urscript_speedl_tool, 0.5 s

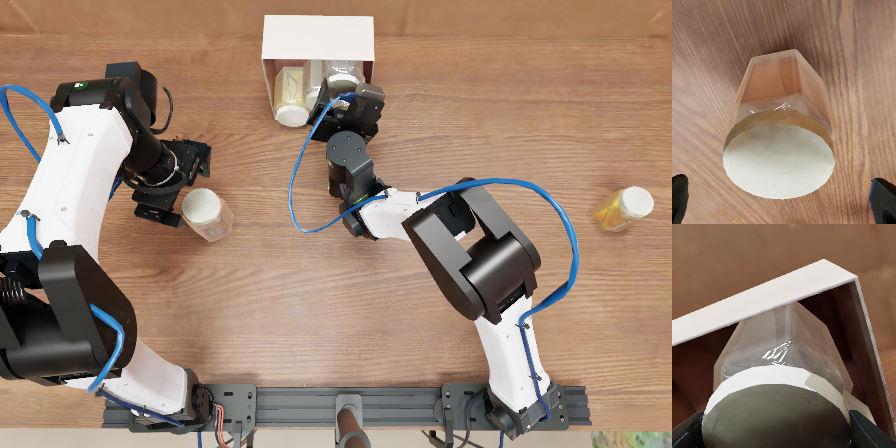R 21 649 459, -4 3 100, 93 36 2, 64. L -223 663 261, 17 98 -5, 29 0 96, 89. Camera 791, 2 95 31, 100 -2 0

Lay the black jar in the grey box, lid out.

speedl(in_tool([-0.002, 0.002, -0.001, 0.01, 0.01, 0.01]), a=5) # right
rq_move(46) # right
speedl(in_tool([0.000, -0.007, 0.040, 0.04, -0.02, 0.16]), a=5) # left
rq_move(12) # left
